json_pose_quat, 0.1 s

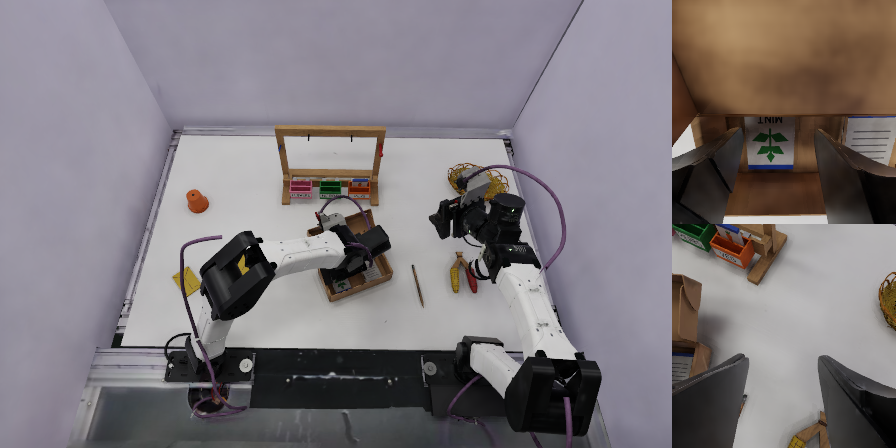R 331 -253 200, 81 40 -43, 44 -90 0, 56. L 243 -2 38, 43 16 -89, 38 -92 2, 61. Camera -149 10 974, 50 0 -87, 1 -100 1
{"right": {"position": [0.331, -0.253, 0.200], "rotation": [0.121, -0.823, -0.192, -0.520], "gripper": 0.056}, "left": {"position": [0.243, -0.002, 0.038], "rotation": [0.038, -0.953, -0.191, -0.231], "gripper": 0.061}}

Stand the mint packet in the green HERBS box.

{"right": {"position": [0.331, -0.252, 0.200], "rotation": [0.122, -0.823, -0.193, -0.520], "gripper": 0.057}, "left": {"position": [0.240, 0.002, 0.030], "rotation": [0.049, -0.954, -0.189, -0.227]}}
